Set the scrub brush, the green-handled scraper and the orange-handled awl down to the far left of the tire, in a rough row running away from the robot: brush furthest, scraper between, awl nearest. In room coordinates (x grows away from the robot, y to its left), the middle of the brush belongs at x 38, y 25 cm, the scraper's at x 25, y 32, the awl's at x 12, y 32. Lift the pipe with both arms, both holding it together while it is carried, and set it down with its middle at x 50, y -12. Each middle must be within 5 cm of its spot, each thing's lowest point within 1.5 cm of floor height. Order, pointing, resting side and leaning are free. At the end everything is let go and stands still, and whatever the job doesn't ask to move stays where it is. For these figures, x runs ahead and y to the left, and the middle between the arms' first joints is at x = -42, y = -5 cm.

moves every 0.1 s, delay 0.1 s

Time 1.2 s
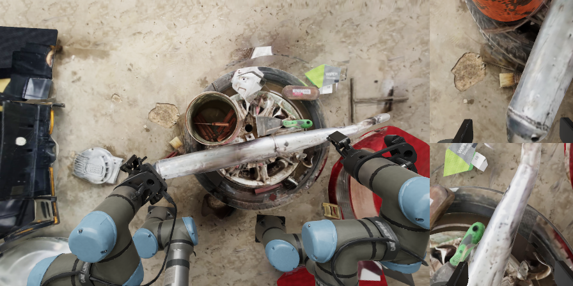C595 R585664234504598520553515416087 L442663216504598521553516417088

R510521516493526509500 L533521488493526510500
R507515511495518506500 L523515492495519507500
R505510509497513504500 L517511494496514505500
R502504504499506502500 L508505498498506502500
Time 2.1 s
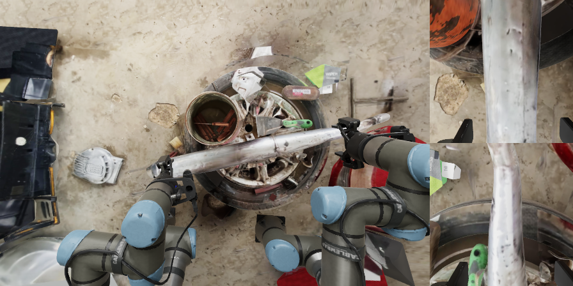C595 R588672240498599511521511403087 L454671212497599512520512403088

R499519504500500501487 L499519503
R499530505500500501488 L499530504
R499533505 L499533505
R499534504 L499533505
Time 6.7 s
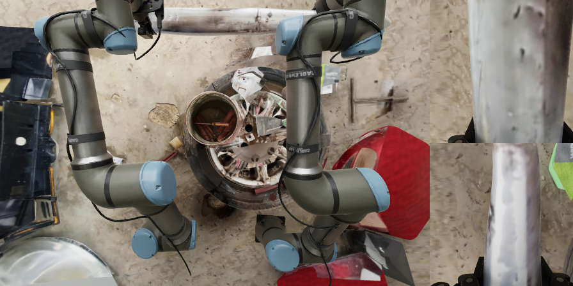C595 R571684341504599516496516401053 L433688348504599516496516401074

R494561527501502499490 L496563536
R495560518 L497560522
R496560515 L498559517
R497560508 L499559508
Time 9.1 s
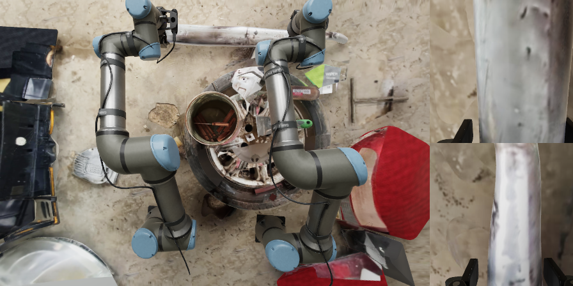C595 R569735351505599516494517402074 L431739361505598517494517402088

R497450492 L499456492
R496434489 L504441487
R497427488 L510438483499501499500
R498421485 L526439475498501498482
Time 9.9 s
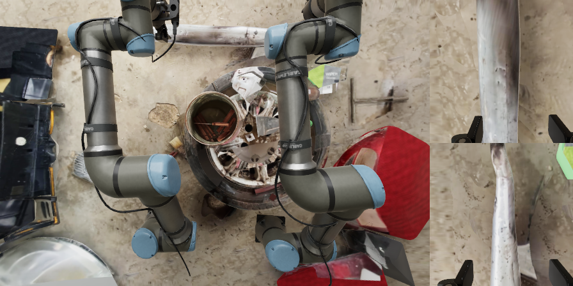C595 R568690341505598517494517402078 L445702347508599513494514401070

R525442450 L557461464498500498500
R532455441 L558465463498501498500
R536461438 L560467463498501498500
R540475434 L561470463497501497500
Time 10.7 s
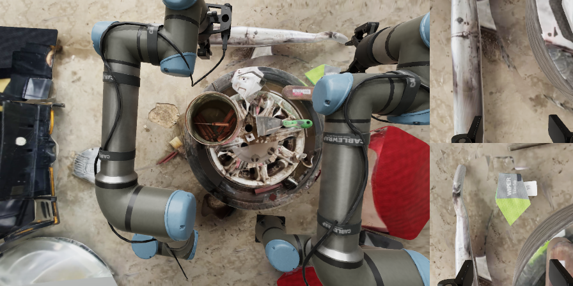C595 R591663298505598517494517402078 L488677321514599507494508400070

R543487433 L565479464498500497500
R543487432 L567480464498501498500
R543488432 L567482464498501498500
R543488432 L568485465497501498500
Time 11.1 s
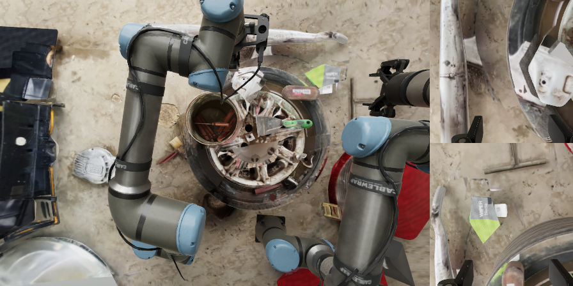C595 R606658274505598517494517402078 L511669308518598504493505400070

R543488432 L568490465497500497500
R543489432 L569494466497500497500
R544489431 L570497465497500497500
R540490437 L568505467497500498500
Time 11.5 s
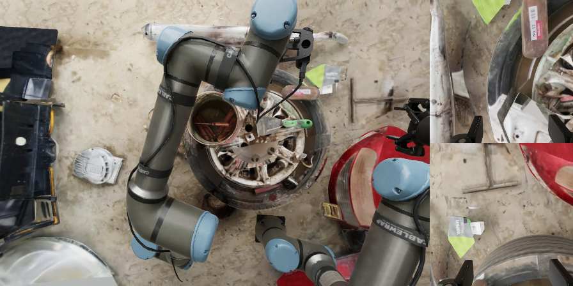C595 R622654250505598517494517402078 L535664296521598501493503400070

R537490442 L566510468497500498500
R526493458 L556523474
R519495469 L548531480
R508498485 L530533489
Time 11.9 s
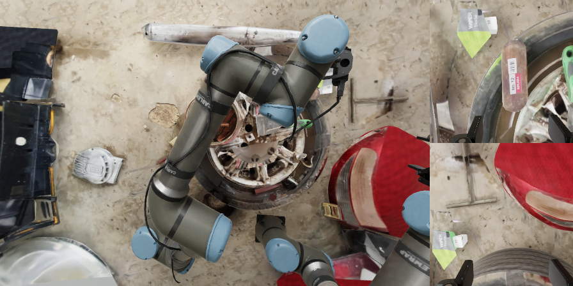C595 R633651231505598517494517402078 L557668285523597499493500400070

R504500493 L517529494
L505518498
L502510499
hold
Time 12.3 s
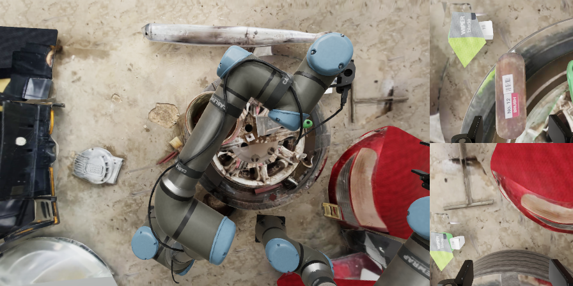C595 R635650228505598517494517402078 L563677283523597498493500400070

hold
L503510500
L506518500
L511532501500501501500
L513540501
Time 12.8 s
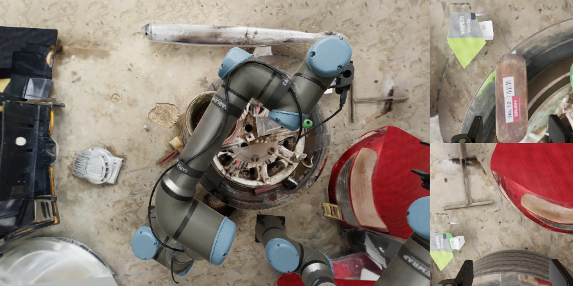C595 R635650228505598517494517402078 L565680283523597499493500400070

L511541501
L508535499
L506528499
L506527499
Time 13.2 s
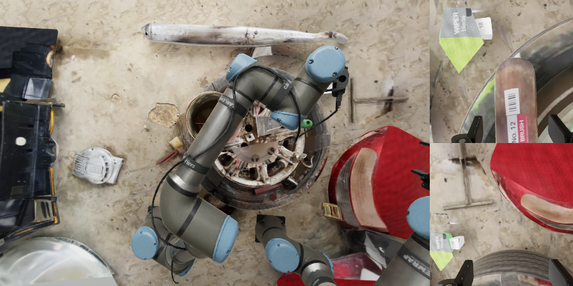C595 R635650228505598517494517402078 L568692283522597499492500400070

L504517500499500501493
L502510500499500501493
L500503500500500500460
L500502500500500500460
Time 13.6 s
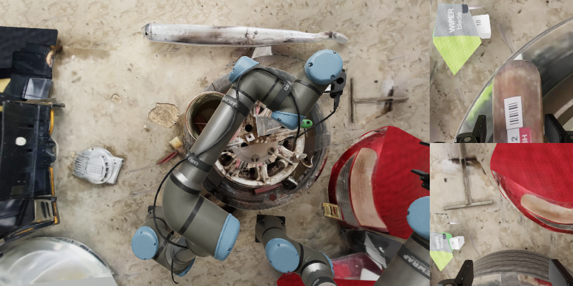C595 R635651228505598517494517402078 L570697283522598498492500400063

L500501500500500500460
L500498501500500500460
L499502500500500500460
L500502500500500500460
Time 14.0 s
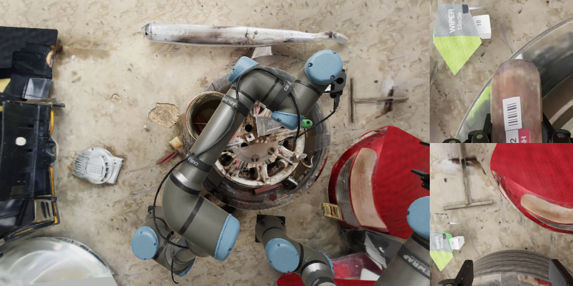C595 R635651228505598517494517402078 L570697283522598498492500400047

hold
hold
hold
hold
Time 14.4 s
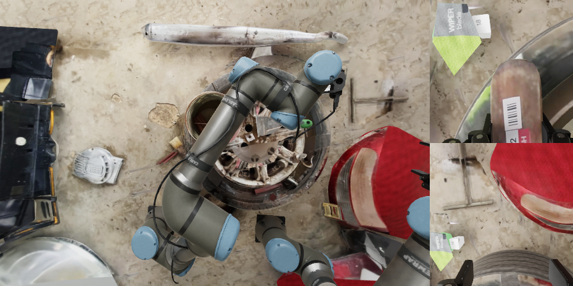C595 R635651228505598517494517402078 L570698283522598498492500400047

L500490500
L500480500
L497461501
L494451502
L474450510
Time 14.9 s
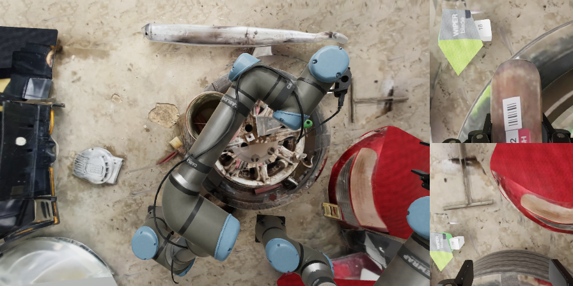C595 R635651228505598517494517402078 L569688283522598498492500400047

L456457517
L436473524
L430480526
L425492527
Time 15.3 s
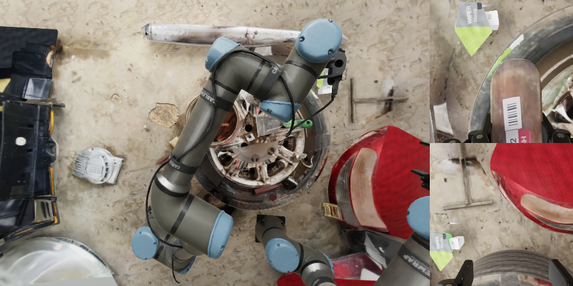C595 R635651228505598517494517402078 L553674289522598498492500400047

L425497528
L425503527
L425506528
L425509527
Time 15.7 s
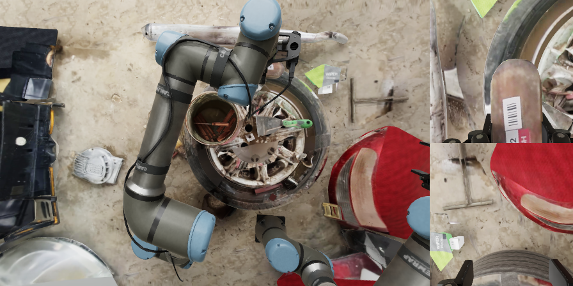C595 R635651228505598517494517402078 L526674299522598498492500400047

L425511527
L426515526
L427517525
L428522524
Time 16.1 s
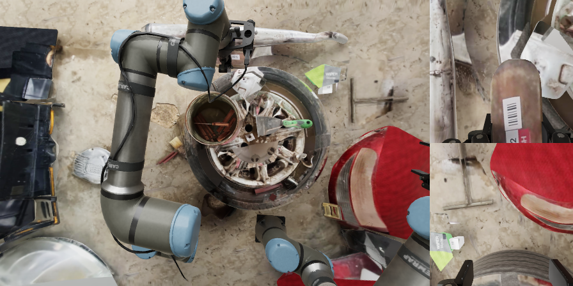C595 R635651228505598517494517402078 L499679309522598498492500400047

L428524524
L429529523
L430532523
L432540520
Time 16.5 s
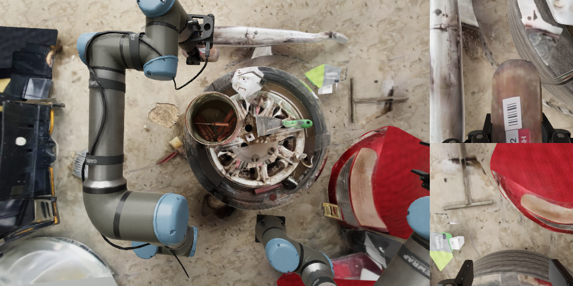C595 R635651228505598517494517402078 L474687318522598499492500400047

L433542520
L435546518499499500490
L437548518
L440553517
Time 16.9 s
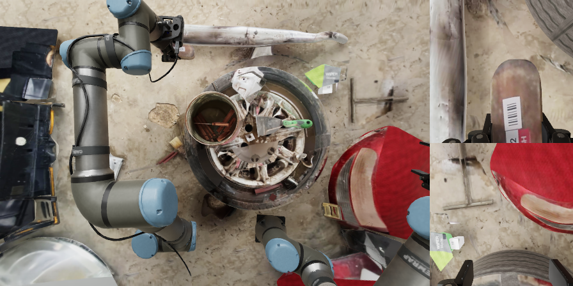C595 R635651228505598517494517402078 L450702325522598498493500400047

L442556516
L450563514
L456567512
L474565507
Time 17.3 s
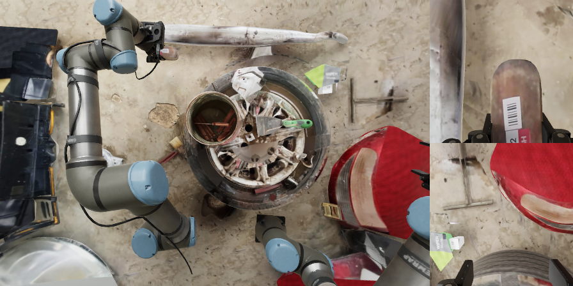C595 R635651228505598517494517402078 L430722331522598498493500400047

L486559503
L498544499
L499532499
L500521499
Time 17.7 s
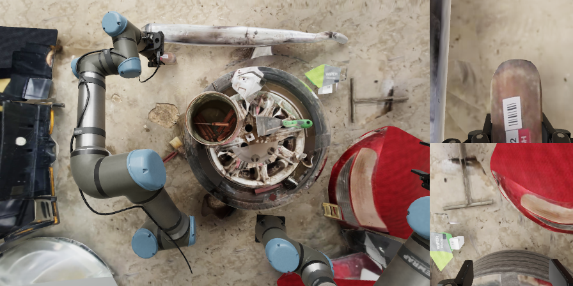C595 R635651228505598517494517402078 L425740332522598498493500400047

L500519499
L500512499
L500507499
L500506499
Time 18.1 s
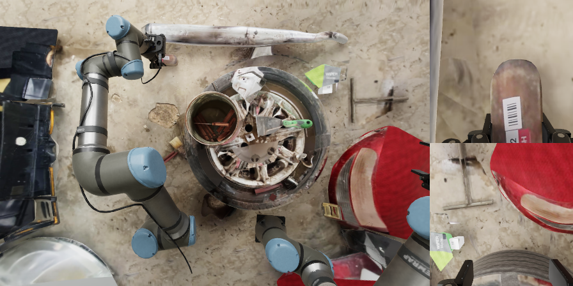C595 R635651228505598517494517402078 L425744332522598498493500400047

L500506499
L500506499
L500506499
L500505499
L500506499
L500505499499500500523
L500505499499500500523
L498496499499500500523
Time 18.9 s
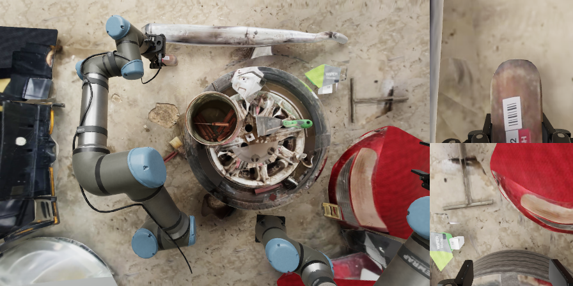C595 R635651228505598517494517402078 L425745332522598498493500400050

L496486499500500500517
L493464499
L491448500
L506434494500499502500
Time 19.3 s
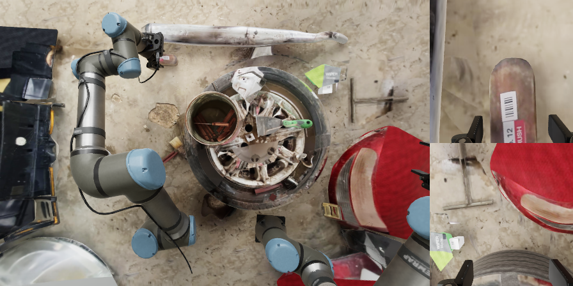C595 R635651228505598517494517402078 L424738332522598498493499400070

L522431488
L541433481500499503483
L548439480501499503483
L556446478501499504483
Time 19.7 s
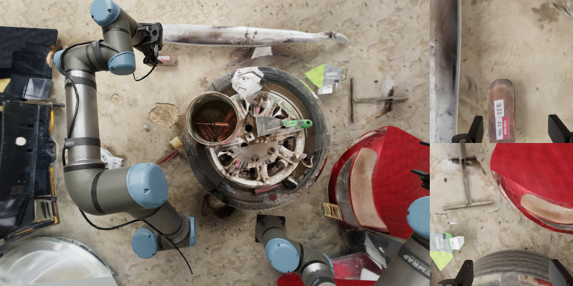C595 R635651228505598517494517402078 L432714327520598498494499400061

L559450476500499503500
L562453475500499503500
L562454475500498503500
L564456474500498503500
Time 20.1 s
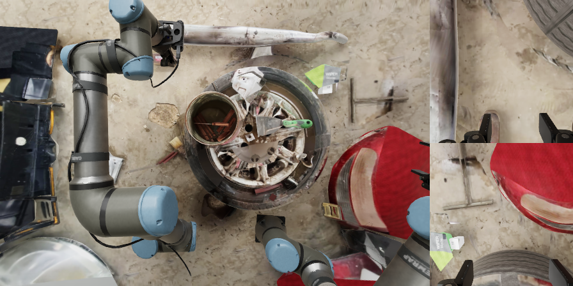C595 R635651228505598517494517402078 L453697319516599498496499400052

L564458474500499503500
L565461472500499503500
L566462471501499503500
L566466468501499503500
